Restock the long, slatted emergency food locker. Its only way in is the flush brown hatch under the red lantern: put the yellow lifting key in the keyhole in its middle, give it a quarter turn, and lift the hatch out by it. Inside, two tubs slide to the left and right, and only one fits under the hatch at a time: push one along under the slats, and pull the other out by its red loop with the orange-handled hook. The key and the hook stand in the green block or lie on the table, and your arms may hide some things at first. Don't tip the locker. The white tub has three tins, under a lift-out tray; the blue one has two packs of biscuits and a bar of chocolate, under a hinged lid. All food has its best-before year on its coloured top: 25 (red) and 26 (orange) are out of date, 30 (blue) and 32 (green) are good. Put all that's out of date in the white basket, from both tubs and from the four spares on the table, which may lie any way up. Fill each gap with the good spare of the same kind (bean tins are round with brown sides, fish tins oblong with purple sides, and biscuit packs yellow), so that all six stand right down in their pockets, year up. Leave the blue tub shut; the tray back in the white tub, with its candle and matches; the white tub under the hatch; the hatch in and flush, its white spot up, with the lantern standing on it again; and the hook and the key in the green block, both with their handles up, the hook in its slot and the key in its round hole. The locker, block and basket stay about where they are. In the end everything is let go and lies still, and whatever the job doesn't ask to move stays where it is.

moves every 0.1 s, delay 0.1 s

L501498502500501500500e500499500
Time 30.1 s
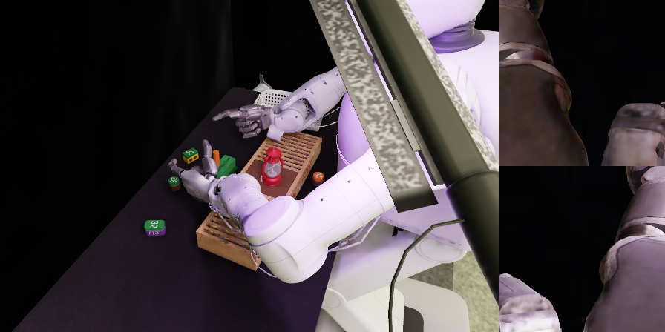C541 R484663492420495441551442436094e600620524 L463665454486493599419558493094e516620347

L506491506501504502500e499497499
L512482512502509504500e497494498
L519474516501514506500e496491496
L526468518501518507500e495488495
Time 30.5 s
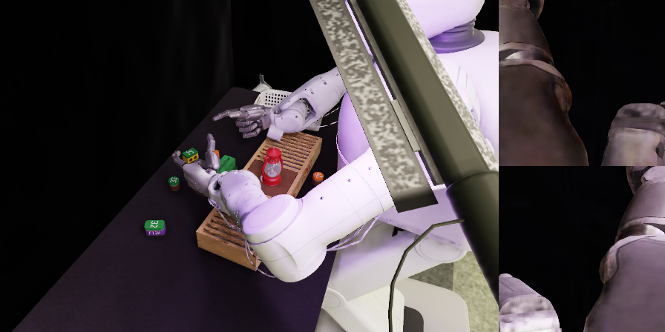C541 R484663492420495441551442436094e600620524 L469658459499491600415553504094e515618346

L533465519501521509500e494486494
L541464518499524511500e494484494
L548465515496526513500e494482493
L553469510494527515500e494480492
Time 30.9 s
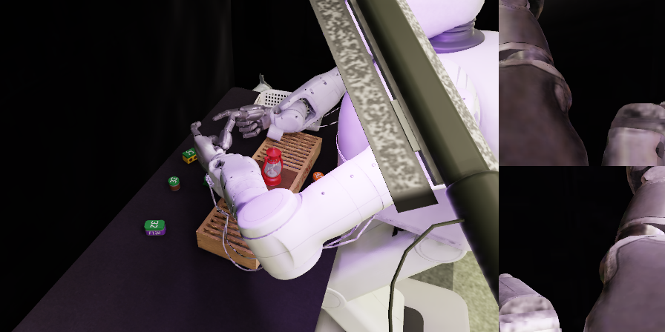C541 R484663492420495441551442436094e600620524 L486643467535495593415540534094e513612343

L556475503492528517500e495479492
L556482496490528520500e496479491
L552490488487527523500e497479490
L547498481485525525500e498479489
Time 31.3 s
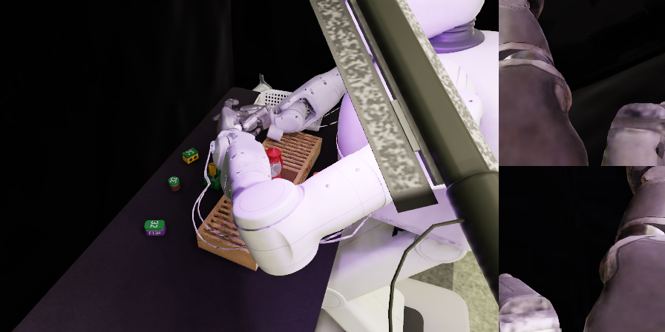C541 R484663492420495441551442436094e600620524 L511635465568524569427524564094e511603339

L539505476484523526500e499479489
L528510472483520528500e500480489
L517512469483516530500e502480489
L506512468483513531500e503481489
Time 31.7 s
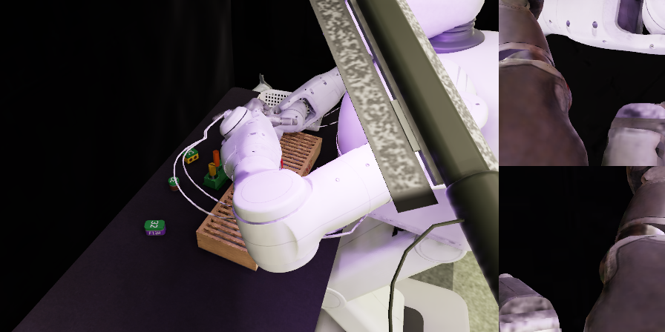C541 R484663492420495441551442436094e600620524 L524639454565566537441514580094e511595335

L496511469484511530500e503484490
L489507471486508529500e504486491
L484503474488506528500e504487491
L481500478490504525500e504488492
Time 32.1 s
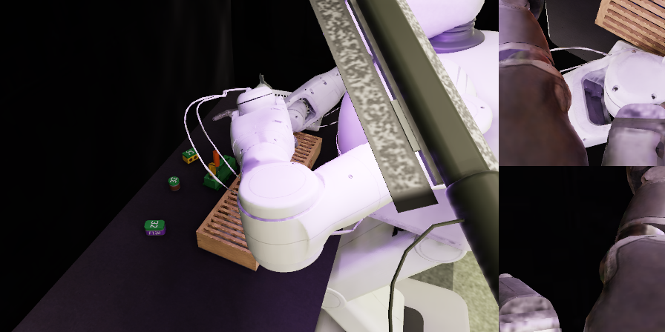C541 R484663492420495441551442436094e600620524 L520642441532594512448507585094e513588331

L481498481492502522500e504491493
L484496485494501518500e503493494
L488496490496501513500e502495496
L492497494497500508500e501497498
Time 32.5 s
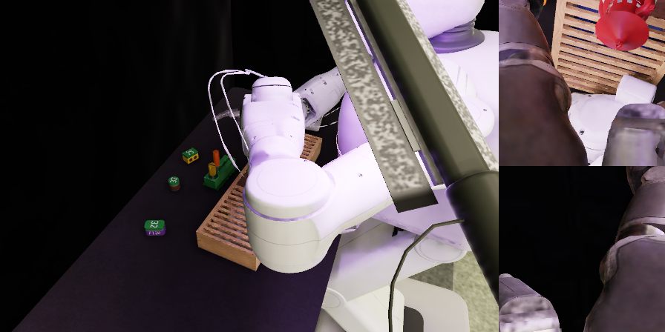C541 R484663492420495441551442436094e600620524 L513641435506600503449500586094e514585328

L497499497499500503500e500499499
hold
hold
hold
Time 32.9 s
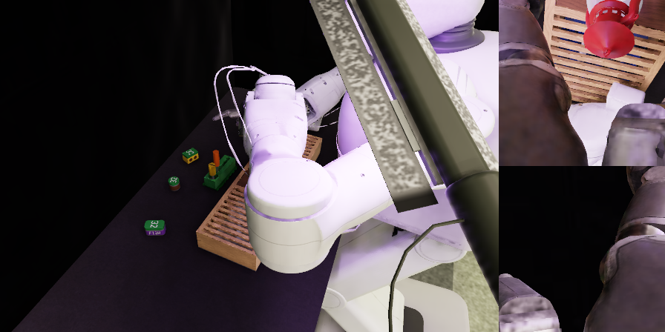C541 R484663492420495441551442436094e600620524 L512641434503600502449500586094e513585329

hold
L502511508e494504509
L508537524e485515529
L518556535e480526544
L521547528e486524537
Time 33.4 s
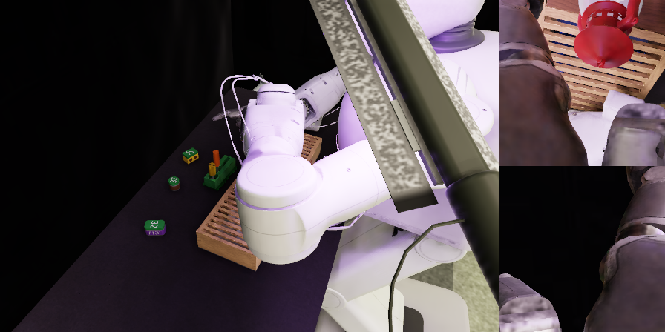C541 R484663492420495441551442436094e600620524 L516654443503600502449500586094e510589335

L512521512e495512517
L502504503
hold
hold
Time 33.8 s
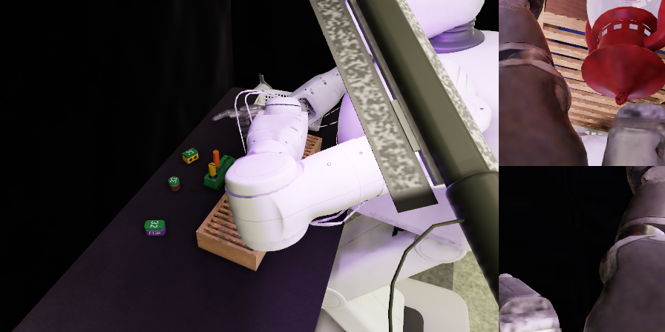C541 R484663492420495441551442436094e600620524 L519660446503600502449500586094e508593342

hold
L500500500500500500460
L500500500500500500460
L500500500500500500475
L500500500500500500495
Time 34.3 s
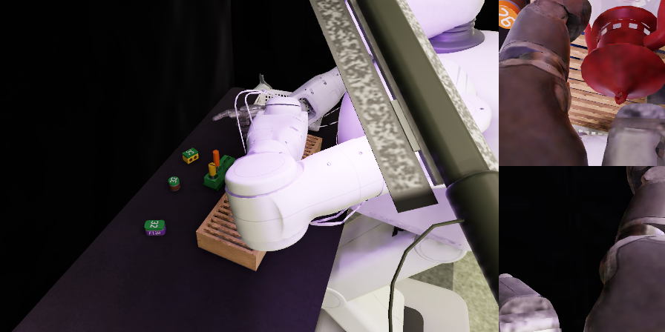C541 R484663492420495441551442436094e600620524 L519660446503600502449500586049e508593342

hold
hold
hold
hold
L500500500500500500470
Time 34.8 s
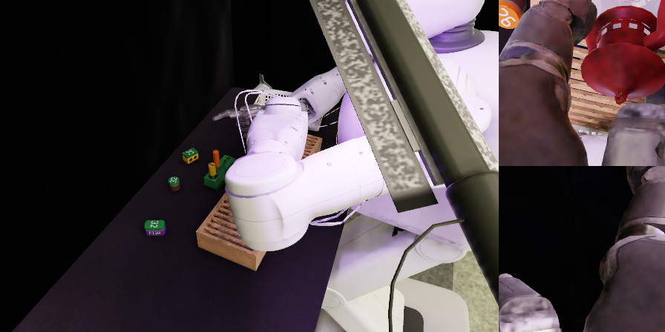C541 R484663492420495441551442436094e600620524 L519660446503600502449500586045e508593342

L500500500500500500470
L500500500500500500482
L500500500500500500482
L500500500500500500482
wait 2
L500493500
L500486500
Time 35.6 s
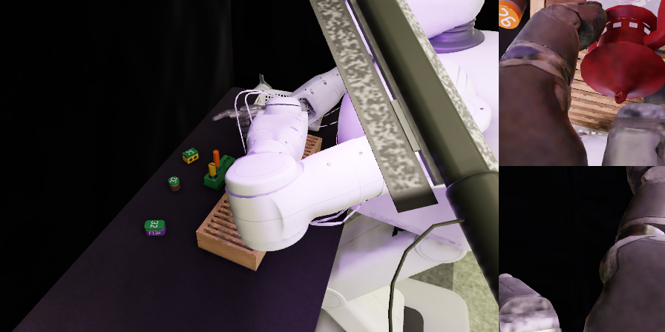C541 R484663492420495441551442436094e600620524 L519659446504600502449500586035e508593342

L499485500
L499487500
L500492500
L500497499
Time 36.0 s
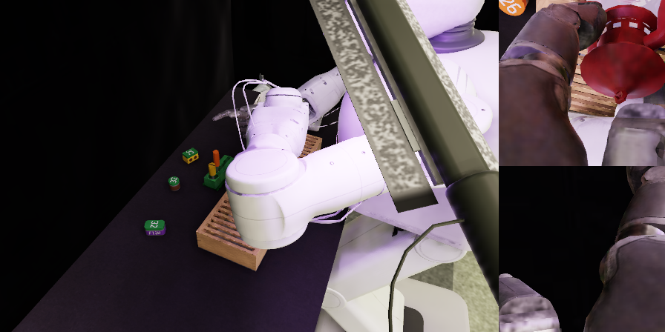C541 R484663492420495441551442436094e600620524 L519653446503600502449500586035e508591342

hold
hold
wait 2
L497500501500499500490e500502500
L488499502501496499490e502506497
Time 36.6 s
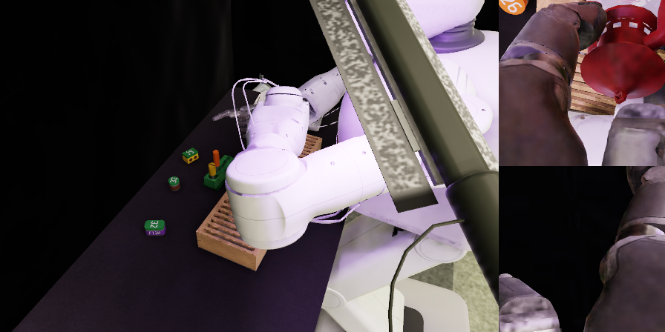C541 R484663492420495441551442436094e600620524 L518653446503600502449500586035e508592341

L474499502503493499490e504512493
L461499500505489499490e507516489
L449501494505486498490e509519486
L439503485504483498490e512522483
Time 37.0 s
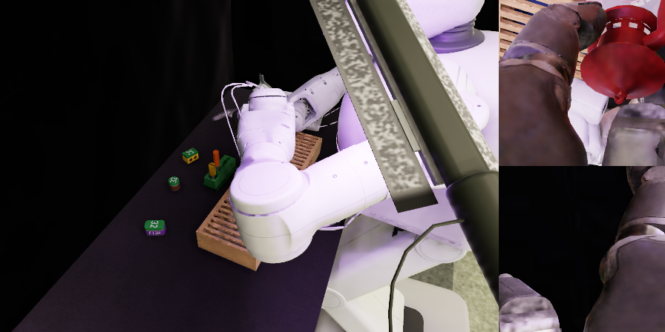C541 R484663492420495441551442436094e600620524 L502652446504599509436496577035e511597337

L431508472503480498490e515523481
L427513457502478498490e518521478
L426517441501477498490e521518477
L429521426499476497490e522516476
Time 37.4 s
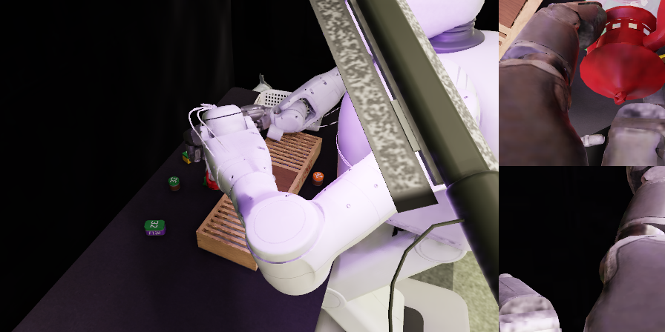C541 R484663492420495441551442436094e600620524 L471657429503599514415495553035e518606329

L436524414497476497490e522512477
L446524407496477498490e522508478
L457521405495479498490e521505480
L467518407494481498490e519503483
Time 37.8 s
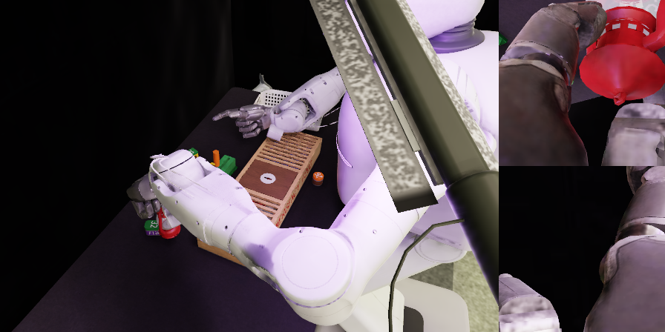C541 R484663492420495441551442436094e600620524 L447666391502600509402500521035e527610320

L477514415494483498490e516500485
L485510428495486498490e513499488
L491507447497491499490e509498491
L496504469498495500490e506499495
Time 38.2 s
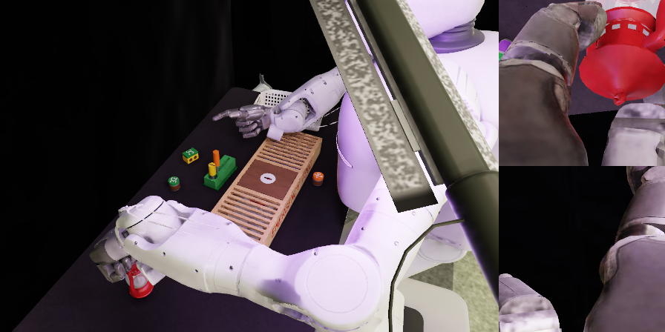C541 R484663492420495441551442436094e600620524 L439671361503600503400503501035e532610315

L499501489e502500498
hold
hold
hold
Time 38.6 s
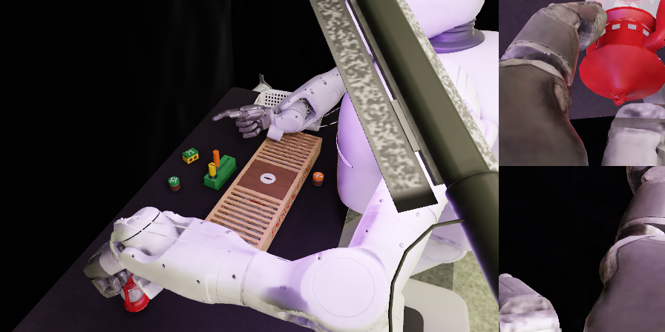C541 R484663492420495441551442436094e600620524 L439671358503600502400503499035e533610314

hold
L500505500e500502501
L500515500502500500490e500505503
L500517500e501506503
L501509500e500503502
hold
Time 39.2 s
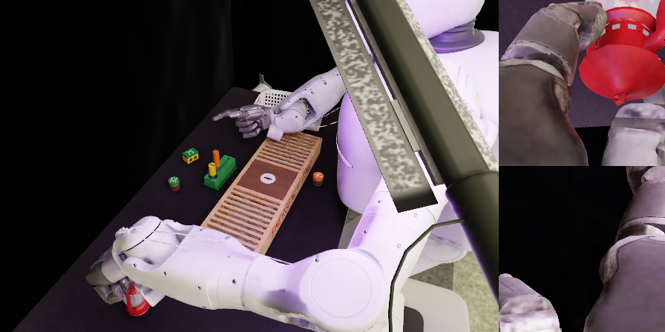C541 R484663492420495441551442436094e600620524 L439676358503600504400503499035e533611314

hold
hold
hold
L500500501500500500530
L500500501500500500530
